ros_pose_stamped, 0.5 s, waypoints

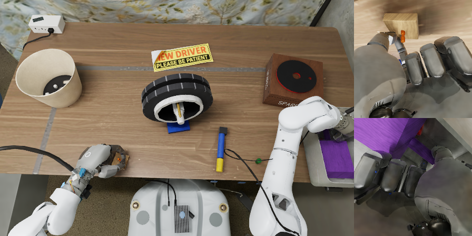R 477 -548 30, -4 -3 -100, 5 100 -3, 16, tips -33 -159 231, -31 -184 232, -9 -152 134, 12 -153 130, 32 -156 123. L 362 191 25, 11 -46 -88, 97 25 0, 0, tips -44 166 220, -48 172 223, -23 155 128, -2 156 126, 18 165 120. Camera 163 4 823, 41 0 -91, 0 -100 0
right_pose: {position: {x: 0.4774, y: -0.5477, z: 0.0297}, orientation: {x: -0.025, y: -0.999, z: 0.015, w: 0.021}}
right_gripper: {position: 0.0157}
right_thumb: {thumb_x: -0.0326, thumb_y: -0.1594, thumb_z: 0.2315}
right_index: {index_x: -0.0311, index_y: -0.1842, index_z: 0.2319}
right_middle: {middle_x: -0.0095, middle_y: -0.1518, middle_z: 0.1340}
right_ring: {ring_x: 0.0120, ring_y: -0.1532, ring_z: 0.1296}
right_little: {little_x: 0.0321, little_y: -0.1561, little_z: 0.1232}
left_pose: {position: {x: 0.3619, y: 0.1914, z: 0.0246}, orientation: {x: 0.595, y: 0.766, z: -0.151, w: 0.191}}
left_gripper: {position: 0.0000}
left_thumb: {thumb_x: -0.0441, thumb_y: 0.1657, thumb_z: 0.2200}
left_index: {index_x: -0.0475, index_y: 0.1722, index_z: 0.2229}
left_middle: {middle_x: -0.0231, middle_y: 0.1555, middle_z: 0.1276}
left_ring: {ring_x: -0.0022, ring_y: 0.1563, ring_z: 0.1260}
left_little: {little_x: 0.0184, little_y: 0.1645, little_z: 0.1195}

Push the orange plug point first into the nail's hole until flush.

right_pose: {position: {x: 0.4754, y: -0.5457, z: 0.0257}, orientation: {x: -0.026, y: -0.999, z: 0.011, w: 0.021}}
right_gripper: {position: 0.0316}
right_thumb: {thumb_x: -0.0360, thumb_y: -0.1539, thumb_z: 0.2334}
right_index: {index_x: -0.0329, index_y: -0.1900, index_z: 0.2337}
left_pose: {position: {x: 0.3618, y: 0.1915, z: 0.0248}, orientation: {x: 0.594, y: 0.767, z: -0.151, w: 0.191}}
